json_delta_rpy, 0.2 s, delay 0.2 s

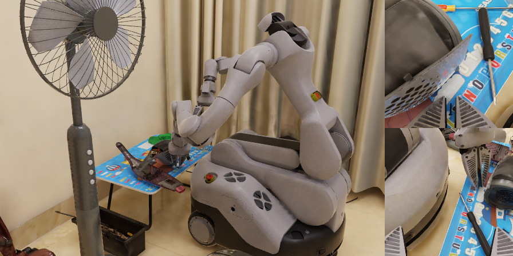R 445 -130 162, -25 57 -78, 91 41 1, 119. L 449 86 23, 36 -35 -87, -70 -71 0, 12. Camera -689 1515 875, 56 -76 -34, -81 -59 0

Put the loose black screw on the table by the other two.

{"left": {"position": {"x": -1.7, "y": -0.6, "z": -2.1}, "rotation": {"roll": -0.1, "pitch": 0.2, "yaw": -0.1}, "grip": 0.11}}
